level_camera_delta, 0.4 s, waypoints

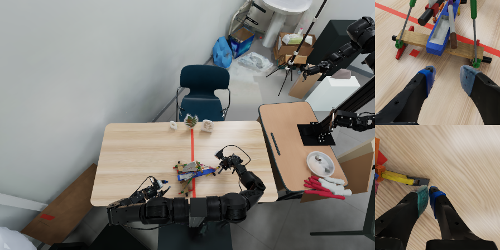R 239 1284 429, -24 94 24, 64 -3 77, 0. L -107 1220 278, 78 42 47, 52 1 -86, 30. Camera 1329, 1 87 50, 100 -1 0

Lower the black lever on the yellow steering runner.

R524464494501500500540 L500500500500500500501
